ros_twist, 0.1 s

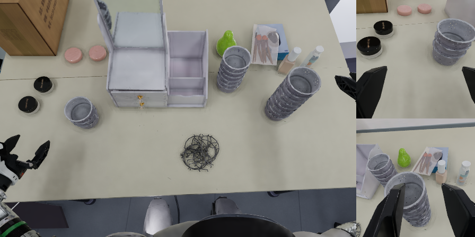R 353 -279 252, 83 38 -40, 33 -92 -20, 39. L 224 436 105, 91 -17 -39, -15 -99 6, 80. Camera 70 62 694, 37 2 -93, 5 -100 0

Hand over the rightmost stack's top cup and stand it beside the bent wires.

right_twist: {linear: {x: 0.068, y: 0.019, z: -0.007}, angular: {x: 0.01, y: 0.61, z: -0.06}}
right_gripper: {position: 0.038}
left_twist: {linear: {x: 0.000, y: 0.000, z: 0.000}, angular: {x: 0.00, y: 0.00, z: 0.00}}
left_gripper: {position: 0.080}
